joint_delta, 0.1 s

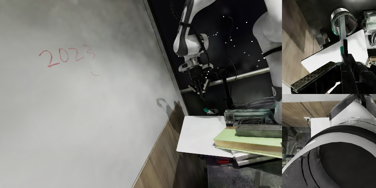R joints 5 -6 -44 -152 18 133 -121, 310 -177 158, 0 37 -93, -93 35 13, 6. Camera 212 608 451, 50 -85 -19, -83 -40 -39

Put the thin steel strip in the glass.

R471705485618705342244494
